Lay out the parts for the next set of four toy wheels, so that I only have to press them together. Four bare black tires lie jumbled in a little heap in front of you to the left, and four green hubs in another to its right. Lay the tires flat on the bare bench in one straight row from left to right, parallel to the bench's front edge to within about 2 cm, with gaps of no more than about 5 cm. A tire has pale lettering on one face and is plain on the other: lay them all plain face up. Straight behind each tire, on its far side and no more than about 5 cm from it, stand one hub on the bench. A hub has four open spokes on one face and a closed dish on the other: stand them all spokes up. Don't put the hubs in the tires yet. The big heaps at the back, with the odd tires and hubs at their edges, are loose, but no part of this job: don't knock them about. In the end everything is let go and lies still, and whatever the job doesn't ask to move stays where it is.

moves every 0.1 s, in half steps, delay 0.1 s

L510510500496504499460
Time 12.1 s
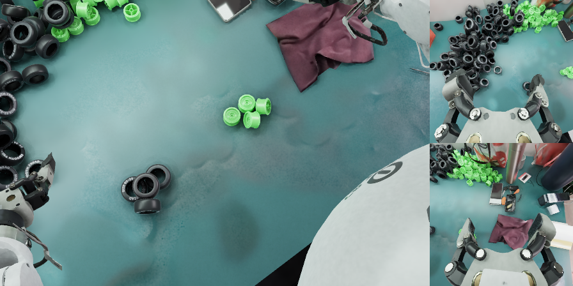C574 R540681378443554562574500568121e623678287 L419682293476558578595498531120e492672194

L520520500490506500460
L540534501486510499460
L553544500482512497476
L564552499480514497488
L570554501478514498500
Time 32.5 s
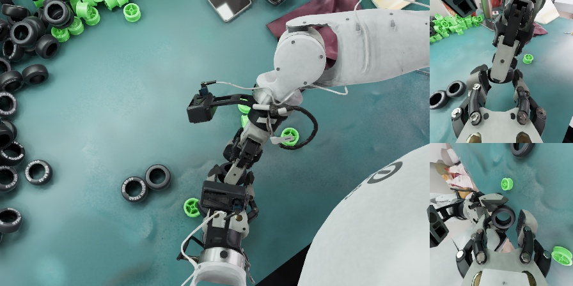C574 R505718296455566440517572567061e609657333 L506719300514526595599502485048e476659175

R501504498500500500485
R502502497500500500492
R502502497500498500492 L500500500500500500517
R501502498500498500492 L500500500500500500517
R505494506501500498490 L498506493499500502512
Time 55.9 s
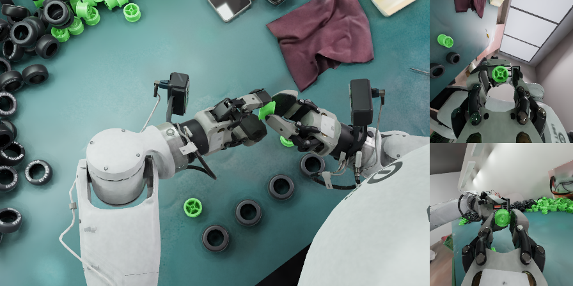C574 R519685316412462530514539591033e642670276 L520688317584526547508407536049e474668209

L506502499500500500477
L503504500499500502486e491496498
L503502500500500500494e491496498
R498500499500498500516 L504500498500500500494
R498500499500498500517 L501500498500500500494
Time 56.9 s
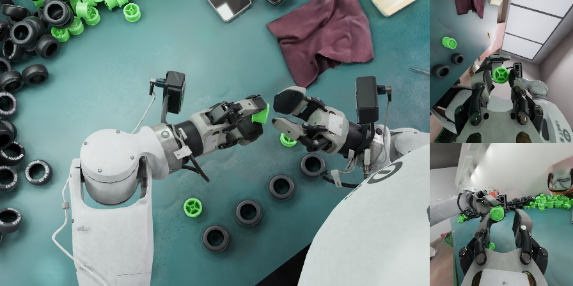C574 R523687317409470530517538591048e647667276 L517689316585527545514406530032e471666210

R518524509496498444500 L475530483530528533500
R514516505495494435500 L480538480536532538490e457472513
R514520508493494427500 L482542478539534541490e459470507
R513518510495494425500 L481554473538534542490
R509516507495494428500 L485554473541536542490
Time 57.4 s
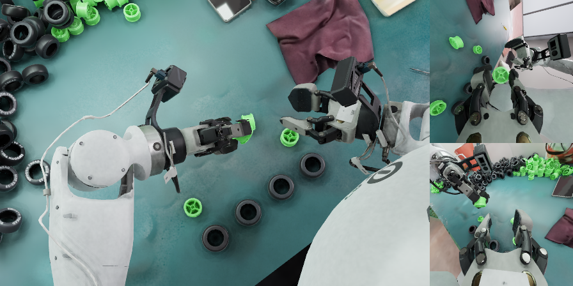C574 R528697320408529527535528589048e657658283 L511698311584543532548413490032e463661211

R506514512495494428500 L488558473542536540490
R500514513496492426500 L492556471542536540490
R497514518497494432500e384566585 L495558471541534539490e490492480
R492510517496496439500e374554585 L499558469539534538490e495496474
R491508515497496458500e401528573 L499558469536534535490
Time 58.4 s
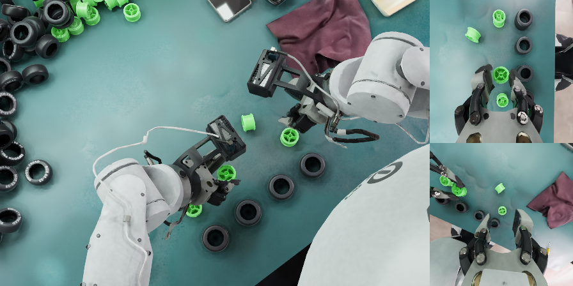C574 R531706323460590517543502590048e630669310 L506726300559574531555492417032e463661202

R505500506 L497518488507510511490
R504502505 L502504494
hold
hold
hold
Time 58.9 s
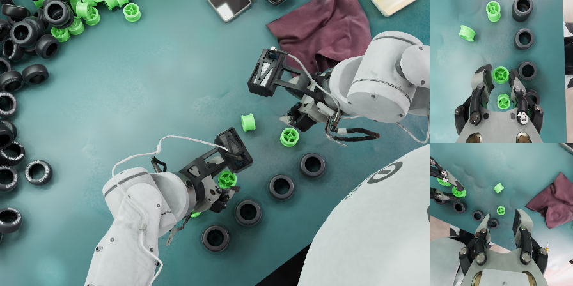C574 R531706324460590518542501591048e631668312 L506729298557576532550499413032e460658201

hold
hold
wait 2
R511500509503508502500 L498518499500500500504
R523500516504514505500 L497534500
R543500526505516506500 L498542499
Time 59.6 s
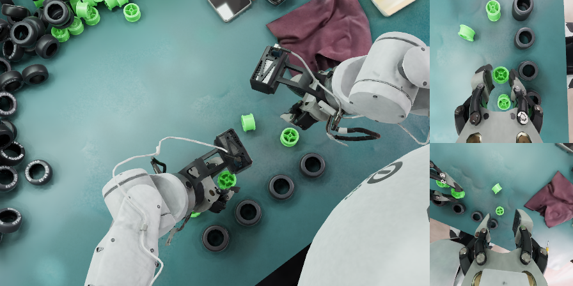C574 R532706325459589521546500589048e634666312 L506731298557576532550499413032e460658201

R556500538507520508500e572454505 L501536498e488492516
R565502543505522506500e578444504 L501526498e479486517
R570502547508520506500 L495520496
R568502543507522508500 L497510498500500500516
R568504540505522506500 L498506499500498500516
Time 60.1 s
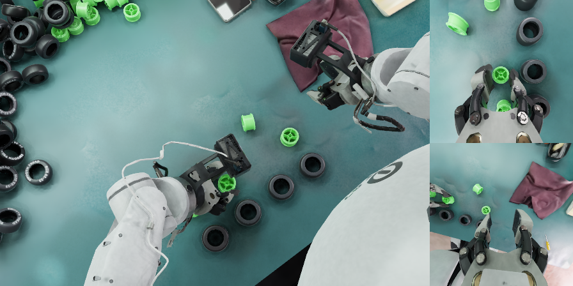C574 R546706336457584534562500579048e650656311 L506738298557576532550499413034e459657204

R551502529504518505500 L500492500499500502511e482484507
R538502519505516504500 L500482497498502503500e475478509
R519502507503508502500e514502473 L498464506496510512500
R506502499e503510477 L501454511493516519500
R498500496 L513450545494520524500
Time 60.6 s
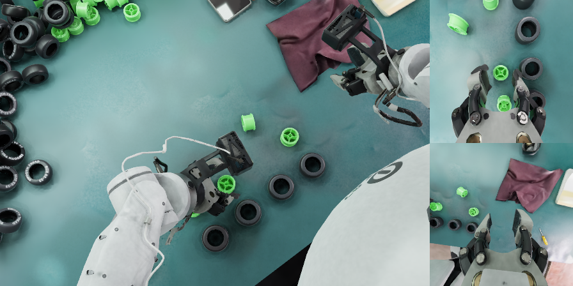C574 R556706342459581542571499571048e659650306 L506734298553580527547499412046e456654209

R497500498 L521456572494520524500
L528470595494520521500e511486633
R497498498 L524484607493520522500e525474651
L517498596492520527500
Re498512483 L516506581492518524500
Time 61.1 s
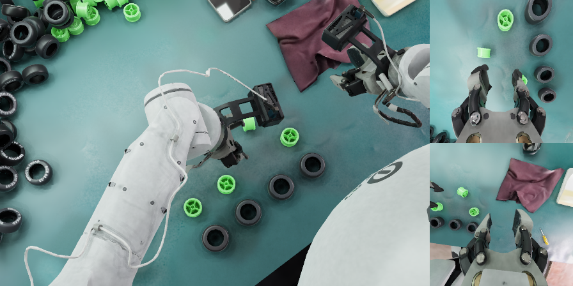C574 R556706342459581542571500570048e659651304 L511727317539591513530500405046e459651234

Re498512483 L512512553493514519500
L507512536495510516500e526464571
L502510517495506509500e508470542
L492502507498504506500
hold
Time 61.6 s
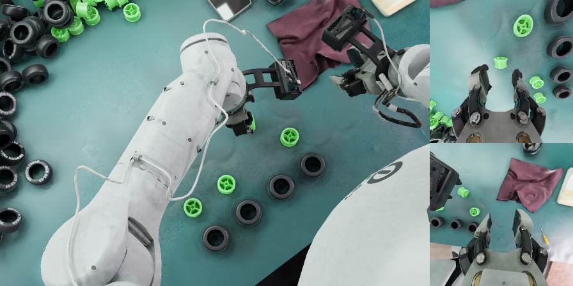C574 R556706342458581542571500570048e658652303 L514729328528596505521499402046e467646253

hold
hold
hold
L503520500
L507538501
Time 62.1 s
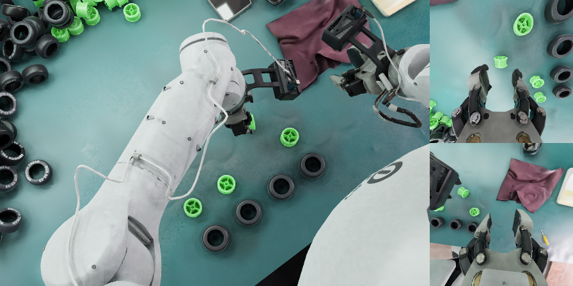C574 R556706342459581542571500570048e658652302 L514729328527596504521499402046e467646253

L510546497
L508544499e512494517
L506534499e507486518
L497524500
Re499508489 L499512502502500501479
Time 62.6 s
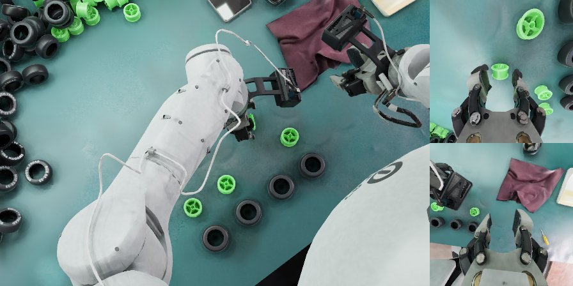C574 R556706342459581542571500570048e658652302 L515739328527596504520498402046e471646256

Re497508488 L502506501500500500479
L503504500500500500487e496484512
L503502500500500500493e493478512
L500490497502500501493
L501480498503498500494
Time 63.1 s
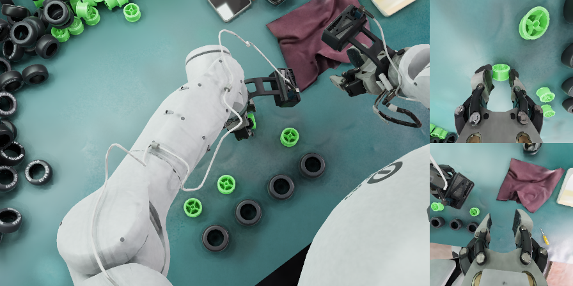C574 R556706342458581542571500570048e658653301 L516740328527596505521499402033e470643257

R488502493489494504500 L502462497510492490504
R475506486481490508500 L505448494518486483490
R458506483476488512500 L505458491525478474490e434498429
R442506473471486515500 L511474489530472468504e443512413
R431506472469484517500 L505484481532470469490
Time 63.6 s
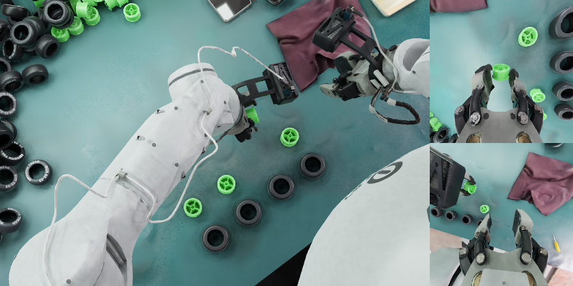C574 R549707337450583525564516575048e655656301 L516730328538589524535510407033e459643246

R426508468467482517500 L510480477534470466480
R424510464464482517500 L511478476534470466480
R424512467464482517500 L510480475533470467480
R429514468467482517500 L511480476529472469490
R435516470468482516500 L512480479526474472490
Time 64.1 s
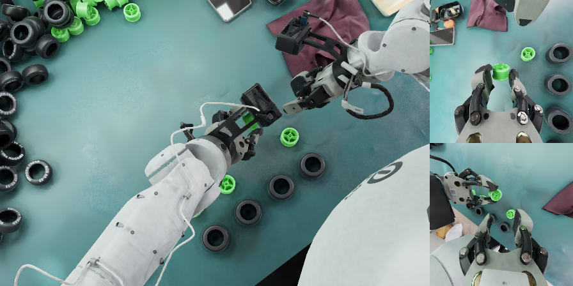C574 R531710327436576488545550574048e642666303 L517724325549562562564522427033e452649223

R452516478473486512500 L511482483522478479490
R465514486477490510500 L511486486516484482490e517522455
R484508495488494506500 L508490493509492489490
R494504501 L502498497
L499496502
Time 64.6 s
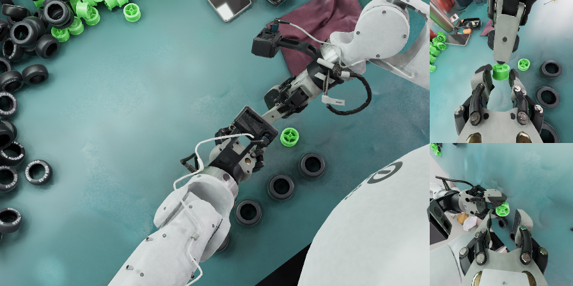C574 R522713322432566468533566567048e632671305 L518720322547545576577521440033e454653212

L500496500
hold
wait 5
R492510494501498496500 L500500500500500500504
R483522487500496490500
R478522486501498493500
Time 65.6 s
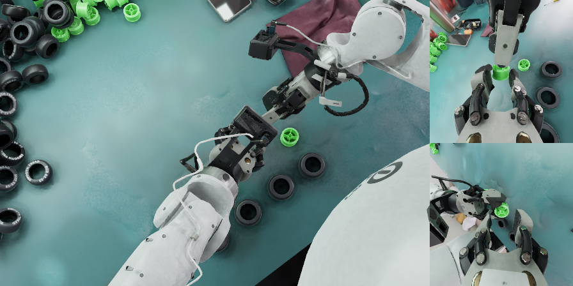C574 R521715321434568468534565568048e630671305 L518720322547544577578521441033e454653211

R480518490
R488514493
R492510494e498496509
R494506498500500500479e501494511
R503506502501500498479
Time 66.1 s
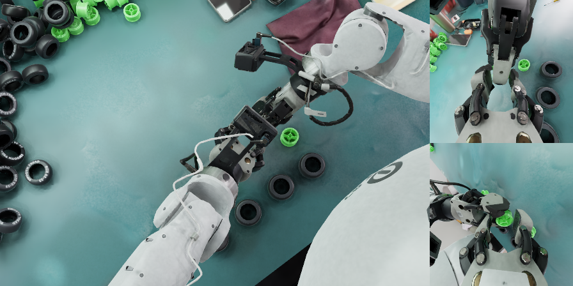C574 R516718319435569467535565568044e627672306 L518720322547544577578521441033e454653211

R505502504500500500486
R503500500500498500493
R503500500500500500493 L500500500500500500516
R503500500500500500493 L500500500500500500516
R509492505501500498490 L492508497499500502511
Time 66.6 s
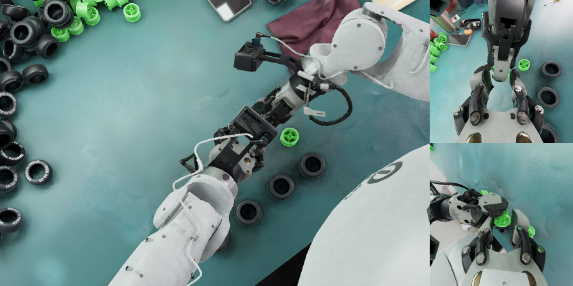C574 R516718319435569467534565568035e627672307 L518720322547544577578521441041e454653211

R516486512504500495490 L486516492497498500500
R520494500510496490490 L472524481490486500500
R520504487518494486490 L459528471484478498500
R513510480522492482490 L448516460475470496500
R505512484523490480490e488490531 L434506451471462495500
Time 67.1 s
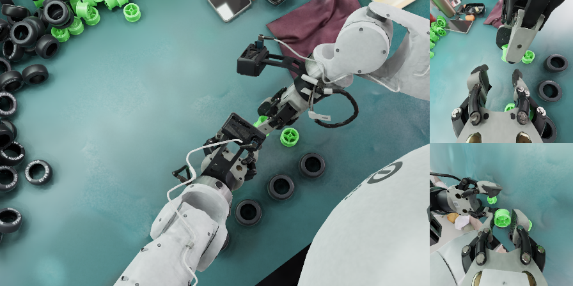C574 R521718317444579473538553576034e627671309 L509725316535553577586513451047e453651205

R498514486523490480490e479490537 L421492442471458495500
R498516486524490478490 L409488432468456496500
R497518480524490478490 L399480427468456496500e484458432
R491516475525490481490 L395476424468458496500e487454435
R488518473522490482490e454492530 L402474427468458496500
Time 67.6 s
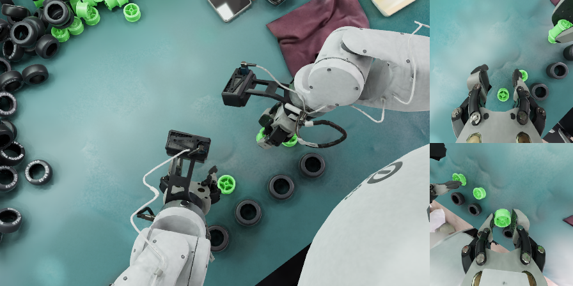C574 R522723314462592487540529587034e622669315 L487723300511572568599501484047e449644193

R490518474522490482490e449488536 L409474435470458497500
R493520482522490482490 L426478448474462498500
R490518480519490485490 L436482458477466497500
R491518483515492487490 L456486471480472497500
R493516487514494488490e455484526 L466490482486478499500
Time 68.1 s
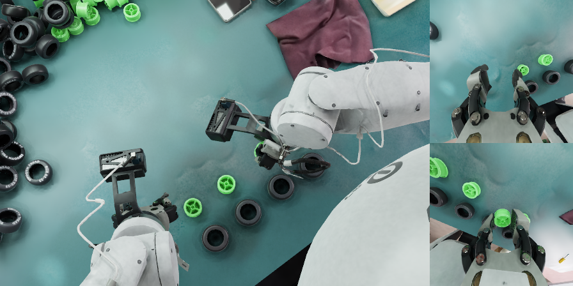C574 R521729309478598503536505593034e611668320 L466719284493588547598498520047e446635186

R493508492508498493490e472482526 L485494493493490499500
R492498501 L497496500
R494496501
R494498498
R494498498
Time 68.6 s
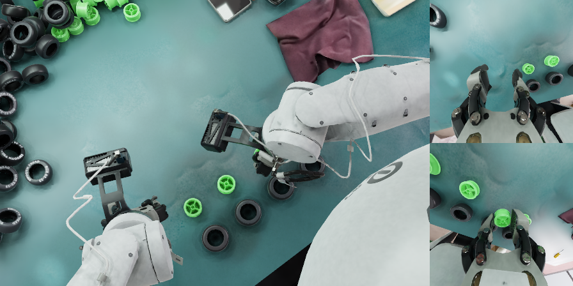C574 R521730308483598507535499594034e606666323 L463718283490590542596499527047e446634186

R497498498
hold
hold
R497516500503500500490
R497534500507500501490
R501540498
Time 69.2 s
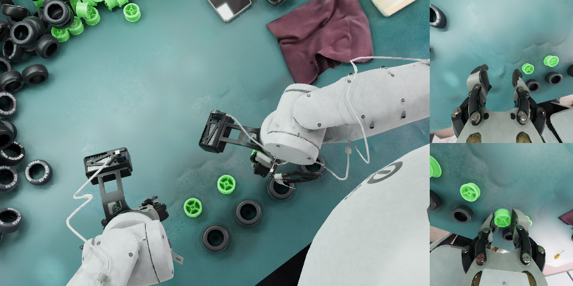C574 R519732309482598509535498594034e605667323 L463718283490590542596499527047e446634187

R504538495e496498502
R502528497e495494509
R503516502
R502508504500500500515
R502504501500500500515
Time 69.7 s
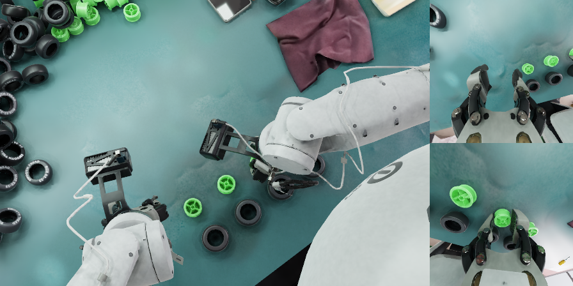C574 R520739308482598510535497594036e604667323 L463718283490590542596499527047e446634187

R502492501501500498511
R502480501e495484519
R504462505e500476530
R510452513
R531454529
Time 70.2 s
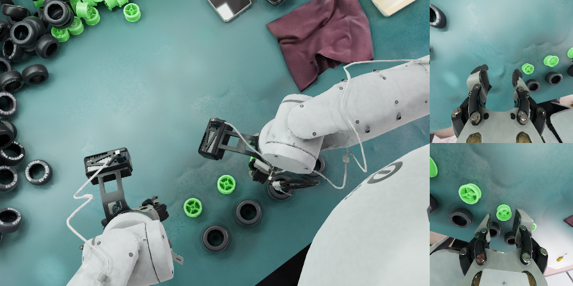C574 R520733307482598510535497594048e604664326 L463718283490590542596499527047e446634187

R542458537
R560462554
R571462562e576448539
R583468569e589440536
R584470575
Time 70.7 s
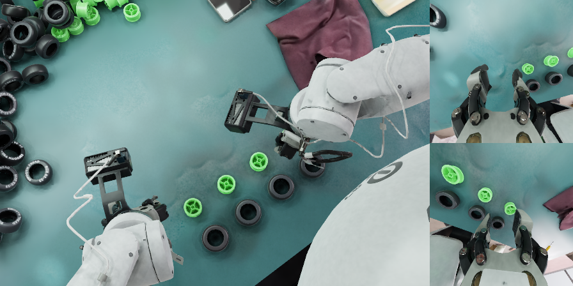C574 R532723317482598509534498594048e617656333 L463718283490590542596499527047e446634187

R577476564
R566480556
R549486538
R536490528
R521494516e518474506
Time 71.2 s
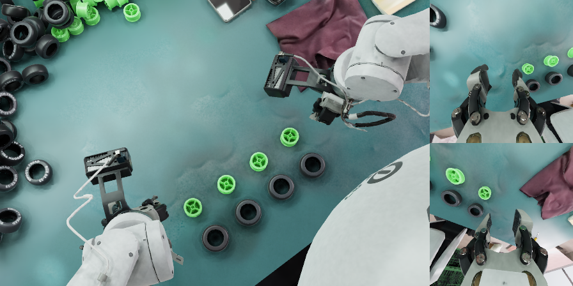C574 R547718329482598510534497594048e633645336 L463718283490590542596499527047e446634187

R511498509e507482508
R507500508
R506500505
R506500505
R506500505
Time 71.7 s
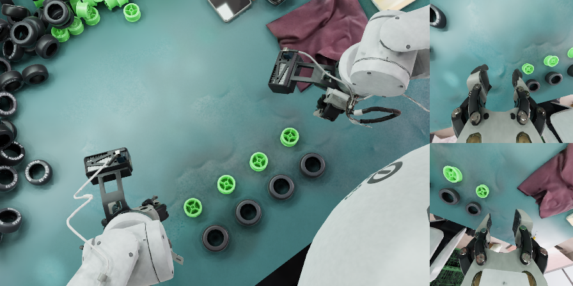C574 R549717330482598510535497594048e635643337 L463718283490590542596499527047e446634187

R505500504
hold
hold
hold
hold
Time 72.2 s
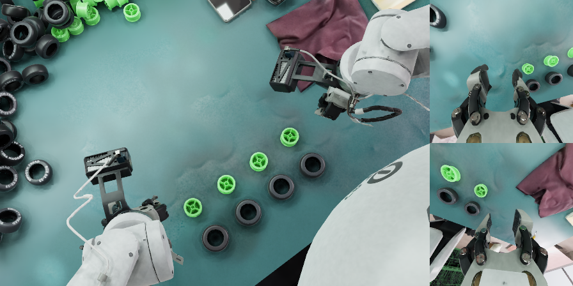C574 R549717331482598510535496594048e635642337 L463718283490590542596499527047e446634187

hold
hold
hold
hold
hold
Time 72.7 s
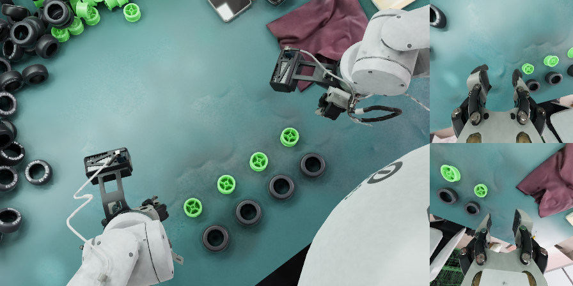C574 R549717331482598510535496594048e635642337 L463718283490590542596499527047e446634187

hold
hold
hold
hold
hold
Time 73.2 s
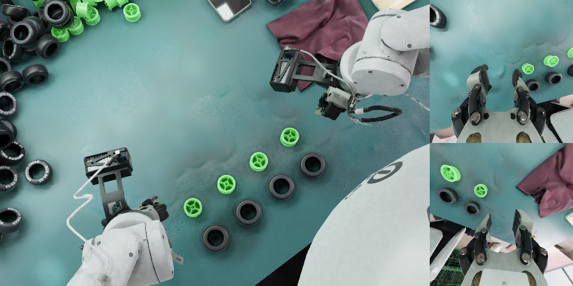C574 R549717331482598510535496594048e635642337 L463718283490590542596499527047e446634187

done
